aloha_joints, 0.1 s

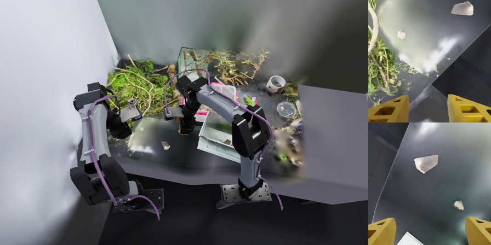R joints 33 112 94 -70 -27 -65, 280 38 134, -22 40 -89, 97 18 -16, 60. L joints 15 83 77 -81 14 75, 252 258 190, 11 -22 -97, -87 -49 1, 32. Camera -104 45 891, 47 -3 -88, -7 -100 0
[0.257, 1.451, 1.340, -1.408, 0.236, 1.307, 0.34, 0.567, 1.963, 1.646, -1.214, -0.475, -1.134, 0.64]

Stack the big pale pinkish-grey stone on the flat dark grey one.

[0.257, 1.451, 1.340, -1.408, 0.236, 1.307, 0.33, 0.594, 2.062, 1.621, -1.102, -0.639, -1.253, 0.65]
